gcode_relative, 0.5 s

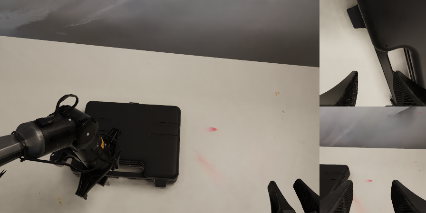R 206 -240 242, 93 25 -25, 23 -97 -12, 41. L 259 109 74, 2 -12 -99, 96 -29 6, 37. Camera 13 -43 736, 56 7 -82, 12 -99 0

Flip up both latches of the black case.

T1 G91 G1 X33.5 Y55.8 Z0.2 A3.2 B15.8 C4.1 S40.7
T2 G91 G1 X-6.4 Y19.6 Z0.2 A5.7 B-3.3 C-15.6 S36.9
